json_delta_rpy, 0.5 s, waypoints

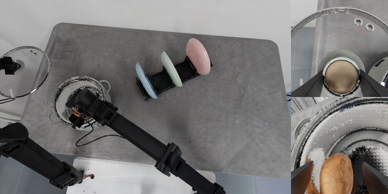R 281 311 134, 7 76 -65, 91 -32 -27, 65. L 401 542 272, 46 1 -89, 4 -100 0, 46. Camera 157 -5 812, 30 4 -95, 10 -99 -1

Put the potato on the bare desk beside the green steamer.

{"right": {"position": {"x": -48.7, "y": -71.1, "z": 23.1}, "rotation": {"roll": -19.5, "pitch": -15.4, "yaw": 32.6}, "grip": 0.99}, "left": {"position": {"x": 0.0, "y": 0.2, "z": 0.0}, "rotation": {"roll": 0.1, "pitch": -0.1, "yaw": 0.0}, "grip": 0.01}}
